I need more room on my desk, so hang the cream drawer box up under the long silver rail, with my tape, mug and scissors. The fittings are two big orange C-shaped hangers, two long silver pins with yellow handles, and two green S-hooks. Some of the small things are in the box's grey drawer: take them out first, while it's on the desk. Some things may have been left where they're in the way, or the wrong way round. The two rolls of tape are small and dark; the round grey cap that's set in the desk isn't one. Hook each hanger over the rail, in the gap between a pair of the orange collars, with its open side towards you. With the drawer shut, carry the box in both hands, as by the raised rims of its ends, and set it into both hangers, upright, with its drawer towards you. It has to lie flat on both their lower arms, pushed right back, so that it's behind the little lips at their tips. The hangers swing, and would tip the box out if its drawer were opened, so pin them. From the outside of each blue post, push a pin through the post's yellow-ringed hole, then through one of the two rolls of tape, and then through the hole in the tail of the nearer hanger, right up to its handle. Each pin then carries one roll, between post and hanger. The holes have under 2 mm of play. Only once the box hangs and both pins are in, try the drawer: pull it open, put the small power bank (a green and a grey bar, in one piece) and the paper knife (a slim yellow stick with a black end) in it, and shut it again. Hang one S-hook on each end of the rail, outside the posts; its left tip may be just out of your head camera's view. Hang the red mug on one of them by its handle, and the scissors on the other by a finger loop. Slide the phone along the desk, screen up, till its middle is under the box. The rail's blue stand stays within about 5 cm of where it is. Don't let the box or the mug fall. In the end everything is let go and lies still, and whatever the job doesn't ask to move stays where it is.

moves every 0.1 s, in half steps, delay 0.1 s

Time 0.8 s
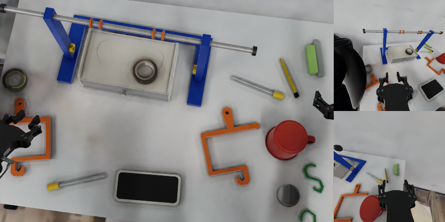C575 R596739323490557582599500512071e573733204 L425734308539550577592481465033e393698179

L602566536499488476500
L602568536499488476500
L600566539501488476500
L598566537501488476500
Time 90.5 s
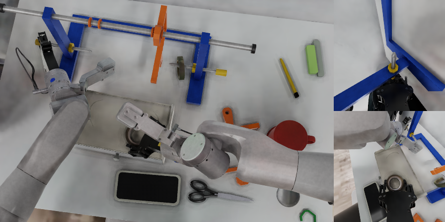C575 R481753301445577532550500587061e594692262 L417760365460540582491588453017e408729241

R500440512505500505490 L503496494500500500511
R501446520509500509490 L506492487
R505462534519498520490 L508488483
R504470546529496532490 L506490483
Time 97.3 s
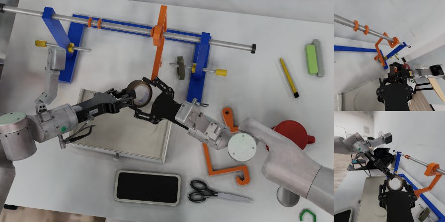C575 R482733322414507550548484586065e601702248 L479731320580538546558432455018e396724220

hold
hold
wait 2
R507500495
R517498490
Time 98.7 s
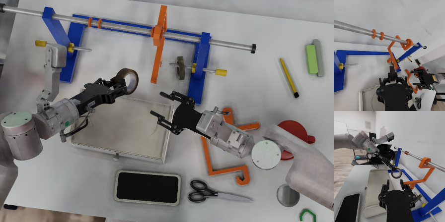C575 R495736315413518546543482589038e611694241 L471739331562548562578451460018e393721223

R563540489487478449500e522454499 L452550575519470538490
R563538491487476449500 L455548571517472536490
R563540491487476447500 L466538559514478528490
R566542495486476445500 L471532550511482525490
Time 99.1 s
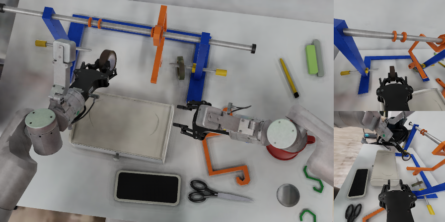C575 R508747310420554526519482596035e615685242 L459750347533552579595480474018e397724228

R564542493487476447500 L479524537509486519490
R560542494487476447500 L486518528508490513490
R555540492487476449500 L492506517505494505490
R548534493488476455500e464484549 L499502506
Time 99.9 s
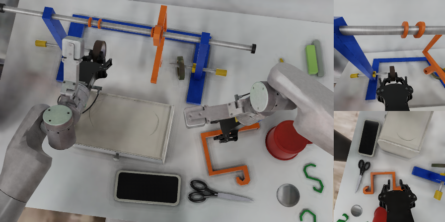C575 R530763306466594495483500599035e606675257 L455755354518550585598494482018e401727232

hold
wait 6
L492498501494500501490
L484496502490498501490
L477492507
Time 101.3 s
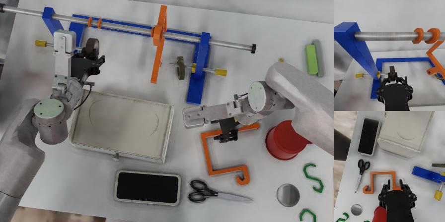C575 R530763306467594494483500599035e606675258 L450754355517553583598494484018e399726233

L486506502
L482506502
L484504500
L488504500
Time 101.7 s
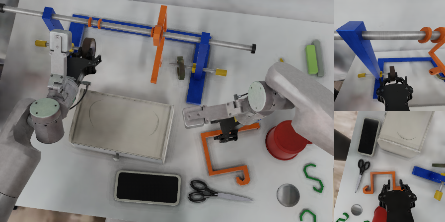C575 R530763306467594494483500599035e606675258 L448754356517553583598494484018e398725233

L490504499
L490504499
L488506502
L488506502
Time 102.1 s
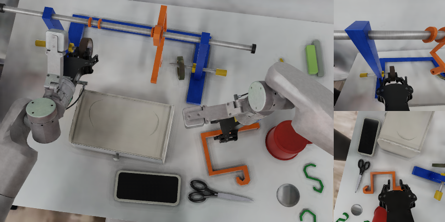C575 R530763306467594494483500599035e606675258 L446754356517553583598494484018e397724232

L490504499
L490504499
L492504499
L494508499
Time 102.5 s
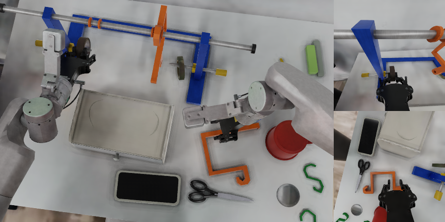C575 R530763306467594494483500599035e606675258 L444754356517553583598494484018e396723232

L498510498
L498512498
L500512498
L500514498
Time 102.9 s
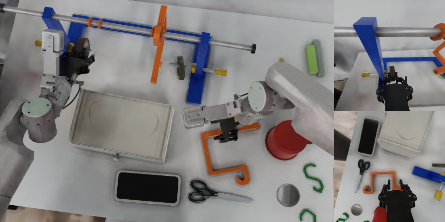C575 R530763306467594494483500599035e606675258 L443755356517553583599494484018e396723232

L500512498
L500510498
L502506498
L502504498
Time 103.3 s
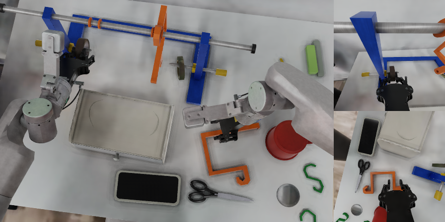C575 R530763306467594494483500599035e606675258 L443756357517553583599494484018e396723232

L500504498
L500504498
L500504498
L500504498
L500504498
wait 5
R498514498
R495528497
R493536495498500502500
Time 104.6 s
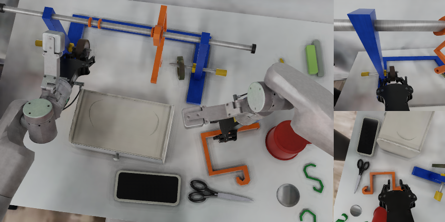C575 R529765306467594495483499599035e605676258 L443757356517554583598494484018e396723232

R494536497
R497528496
R497520496
R498516500
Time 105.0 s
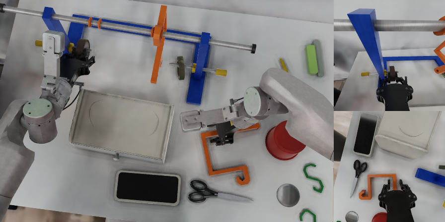C575 R528770306466594495483500599035e604679259 L443757356517554583598494484018e396723232

R498514500
R500512500498500500481
R502510500498500500481
R502506500500500498472
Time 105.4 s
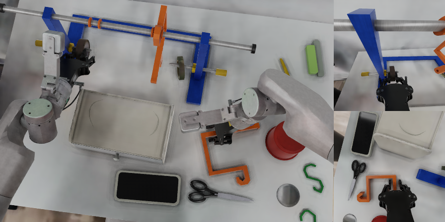C575 R527773306466594494483500598024e603680259 L443757356517554583598494484018e396723232

R502504498500500500482
R500502500500500500490
R502502500500500500489
R502502500500500500489
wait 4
R502478498 L500500500500500500514
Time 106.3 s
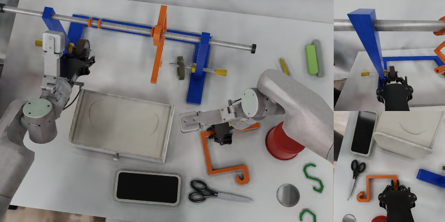C575 R527773306466594494482500598012e603679259 L443757356517554583598494484018e396723232

R502456498 L500500500500500500514
R495440507499504504490 L499494492500500500512
R490438514499508508490 L498490484
R479444521499522520490 L496488482
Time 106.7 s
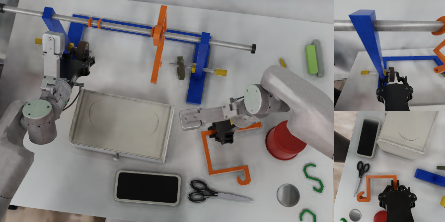C575 R527765305465593493484501599012e605677258 L443756355517553583598494484031e396723231

R469448526496532531490 L496488482
R468452529493538537490 L494482471
R462448532492542542490 L493476461
R462446532492544544490e518548455 L504476455500502498505
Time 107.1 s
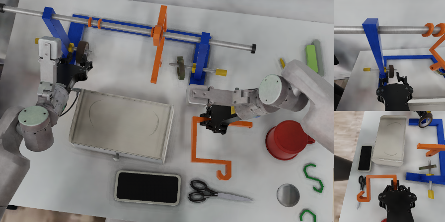C575 R520754311443582502508503600012e609680253 L443753350517553583598494484031e394722227

R460448530492544544490e514554454 L517476451501504496505
R459450526490544544490 L512486470
R459450524490542544490 L503496490
R459448526492542544490 L528486470505504493500
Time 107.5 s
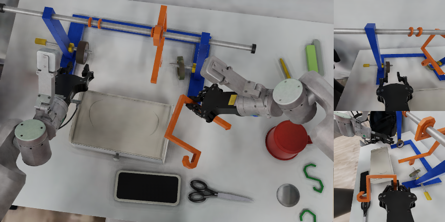C575 R511742319423561521537516591012e611689245 L445749343520553583598492482036e391720220

R459450526492542544490 L560474439509508489500
R457448524490540544490 L584472424508512483500
R455448522490540546490 L592470423509512481500
R454448520494538543490e470566472 L599468426509512477500e523508444
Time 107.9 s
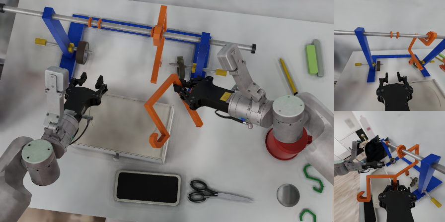C575 R504731327418537545557536574012e610699238 L457743332529544585596485475036e392719213

R456452518491536540490e460568475 L603466427509514475500e527510450
R463460513492526533490 L601462440512512470500
R469468506495518525490 L600462446512512468500
R484482504498510514490 L586468462508510473500
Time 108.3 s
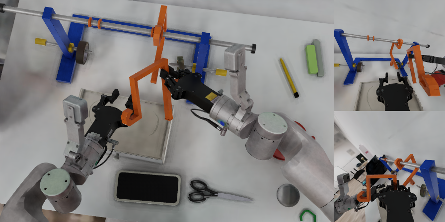C575 R497723332425520562562553558012e604709234 L477735319544529585589471465036e397721204

R490488497501500506490 L573470476507508475500
R498494500 L556476494507504477500
R498494502 L541484506505504481500
R500494502 L521494507503502492500
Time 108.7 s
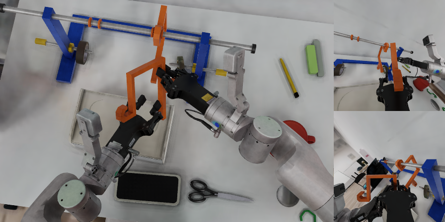C575 R495722331425518564561556556012e602711234 L491730315552516584580458458036e402725202

R500494502 L506498503
R500494502
R500494502
R500494502
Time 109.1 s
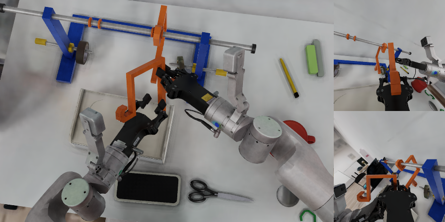C575 R495722331425517564561556556012e602711234 L493730316553514583579457457036e404726203

R500496502
R500496502
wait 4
L508500513
L516502526502498498500
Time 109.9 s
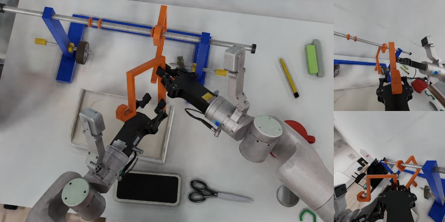C575 R495721332425517564561556556012e602711234 L493729316553514584579456457036e404727204

L518502530
L518504528
L513502520
L508502515
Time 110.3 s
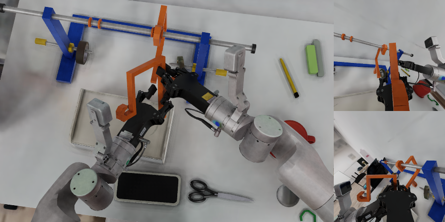C575 R496721332425517564561556556012e602711234 L496730322552513584579456458036e408730208

L506502511
L507502509
L505502503500500500465
L502502500500500500465
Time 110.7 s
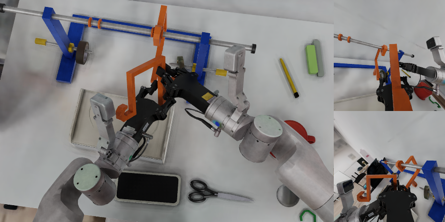C575 R495721332425517564561556556012e602711234 L498730324552513584579456458029e410732210

L500502500500500500478
L500502500500500500487
L500502500500502500487
L500502500498502500487
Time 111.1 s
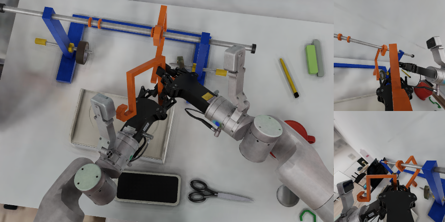C575 R496721332425517564561556556012e602711234 L498730324552513584579456458014e410732210

hold
hold
hold
hold
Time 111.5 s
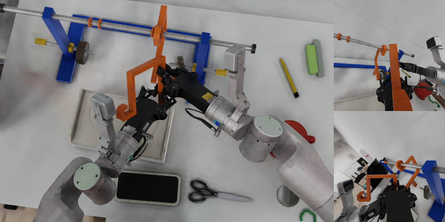C575 R496721332425517564561556556012e602711234 L498730324553513584579456457014e410732210

R498500498500500500514
R498500498500500500509
R500500498500500500506
hold
hold
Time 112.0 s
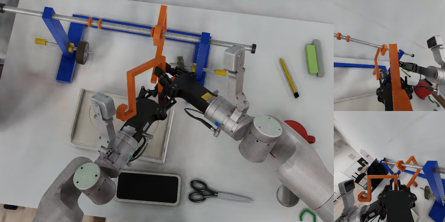C575 R495721332425517564561556556020e602711234 L498731324553514584579456458014e410732211

hold
R509500495
R516500488
R520500485
R518502483
R527498476
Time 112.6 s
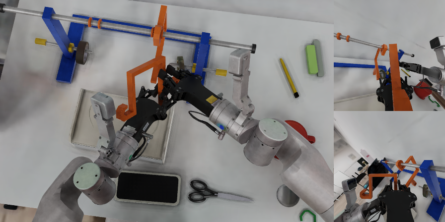C575 R498720330425517564561556556020e605710231 L498731324553514584579456458014e410732211

R536496469
R538490467495510505510 L479496509494502503490
R534486467489518510510 L456494518486504504490
R528490470480526519507 L425488525476506517490
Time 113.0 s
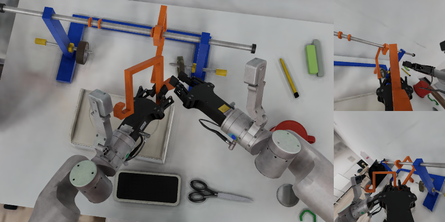C575 R505717324428516568562559552026e609707225 L495731325554518582579455459014e408731212

R531496478477534525500 L407490525466508529490
R532510481474540530500e480534446 L399484526469502541490
R535522487470542532500e469544450 L401488526471498550490
R531534494468542535500 L411494526473494552490
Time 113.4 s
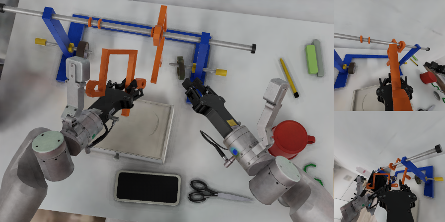C575 R513716322446516583560576524030e608711216 L476734327548553570588465467014e403728223

R532542500470544532500 L418496534479488551490e500482615
R532552510470544532500 L434506533482488543490e462452606
R532560516472542534500 L432514536484488543490e402386610
R538574527472544534500 L454520531492490527490
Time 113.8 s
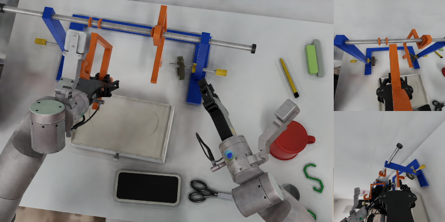C575 R521724323471524592542590490030e598720210 L462736332522576561597489478014e401725241

R539586533470546532500e412554488 L461530524497494521490
R536592539470544532500e404550495 L491552509495498507490e484482504
R534598542472542532500 L499564506e479482495
R530590540477534525500 L497556506
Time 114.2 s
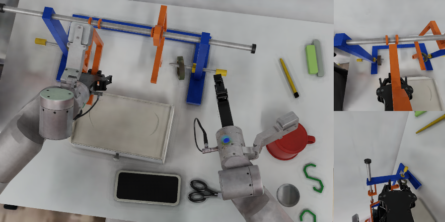C575 R530741331494539592512592462030e583730209 L456744336511580560598499483014e393714249

R523578537482526519500 L501546506494502503490
R517556532490518514500 L508520525490500501490e509488537
R511542525493512509500 L510498543486500502490e519478564
R506522513497506505500 L504482556488500504490
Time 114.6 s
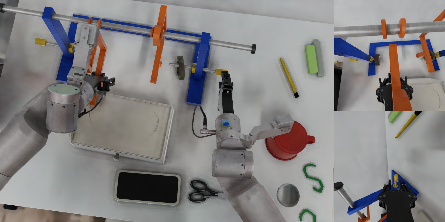C575 R535755338504548587493587452030e572733212 L457752339510583554598499482014e393713252

R501508504 L509486553488500504490
L508492531
L506494513e496482515
Le489484506
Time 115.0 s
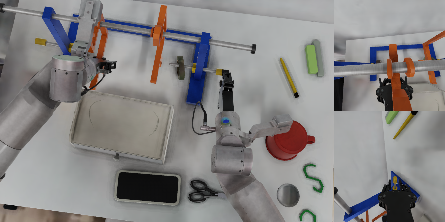C575 R535757339505549587491587452030e571734213 L458750347509587549599500483014e398711262

hold
hold
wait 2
L503494508502502500490
L504488516506502499490
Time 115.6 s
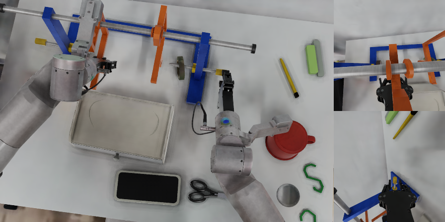C575 R535757339505549587491587451030e571734213 L458749347509587549598500482014e397708263

L505484520e492474515
L506482517e491464523
L499486522
L501494520
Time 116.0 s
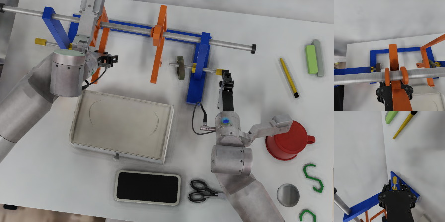C575 R535757339505549587491587451030e571734213 L459747351509586551598500482014e396704266

L502500516e498476516
L504500516e494470517
L497496510
L499498508
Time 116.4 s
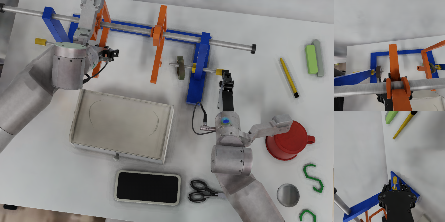C575 R535757339505549587491587451030e571734213 L459746354509586551598500482014e396701269

L501500510
L504500512e500480512
L504498512e496474513
L497498510
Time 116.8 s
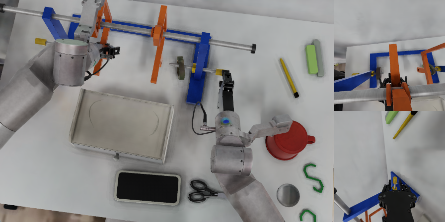C575 R535757339505549587491587451030e571734213 L460747356510586551598500482014e396699270

L499498508
L501500508
L503502506
L502506502e497486505
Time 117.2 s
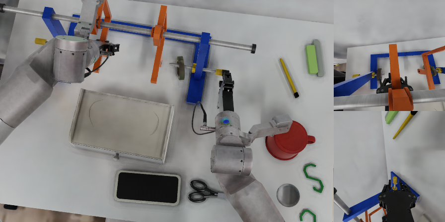C575 R535757339505549587491587451030e571734213 L460746357509586551598500482014e396697271

L500508500e494484503
L496506501
L498506500
L500508500
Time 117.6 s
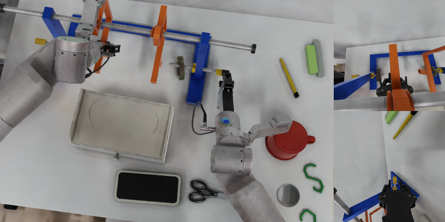C575 R535757339505549587491587451030e571734213 L460748357509586551598500482014e396695272

L500510500
L500510500
L500506500
hold
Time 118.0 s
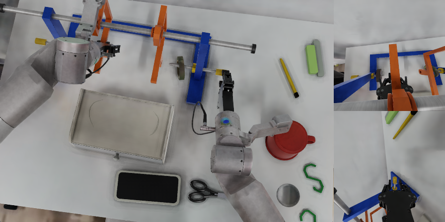C575 R535757339505549587491587451030e571734213 L460749358509586551598500482014e396696272

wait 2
R506508511 L500502498498500500514
R509518523 L500502498498500500514
R510514527 L499492496500500500511
R505508524 L501482490
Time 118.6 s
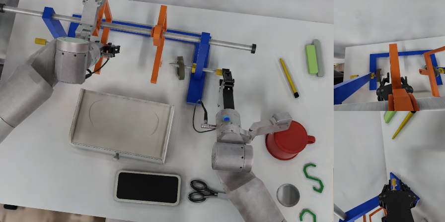C575 R536760341504550587491587451030e570734214 L460749357509586550598500482025e396696271

R502502518 L501478490
R504502514 L499478492
R503500510500500498471 L496468484
R503498506500500498471 L495458476
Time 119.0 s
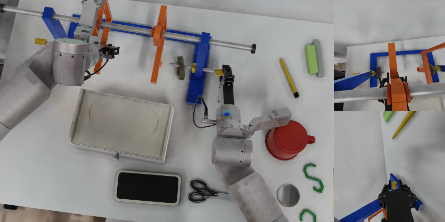C575 R536761344505550587491587451024e569734217 L460746355509586550598500482026e394694271

R501496504500500500483 L485462468503508504500e470466484
R500496502500500500485 L478472461503514508500e461460477
R500496502500500500485 L458484447500526516500
R500496502500500500485 L449490434501538520500
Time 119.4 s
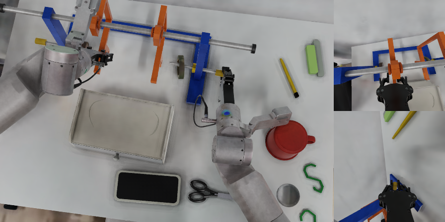C575 R537761344505550586491586450017e569733217 L456739347510586550596504474026e388688266

R500496502 L432498443501546524500
R500496502 L426506448500552528500
R500496502 L422510464500550530500
R500496502 L426514476500552530500
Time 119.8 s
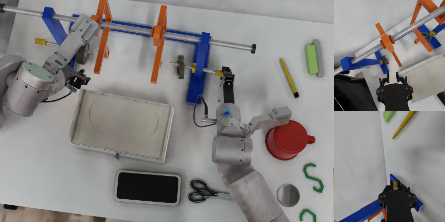C575 R536761344505550586491586450017e569733217 L444739337512587548579521442026e378681255

R500496502 L426522492498556533500e479452465
R500496502 L418526503499564536500e484458472
L409534525500570540500e492472487
L403544540498574545500e500486502
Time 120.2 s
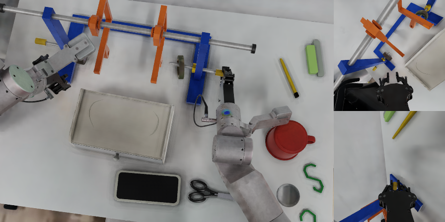C575 R537761345505550586491586450017e570733218 L434741338513588546552534422026e375675250

Re511498505 L403552560496572547500
Re511498505 L412554577496566543500
L446542580498542527500
L470532577500528516500
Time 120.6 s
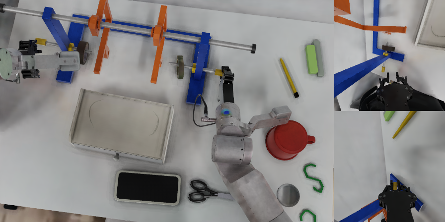C575 R536761345504550586491586450017e570733218 L418750351508591541500541409026e377675255

L484524561501520510500
L488518546501514508500
L495508523501508504500
L501502506e505512505
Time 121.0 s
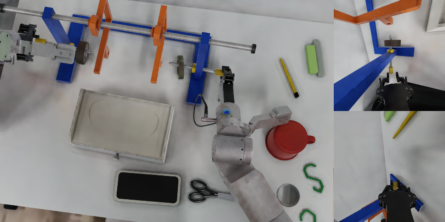C575 R536761345505550586491586450017e571733218 L414755362507591540484541410026e382677263

Le502510500
L504502499
hold
hold
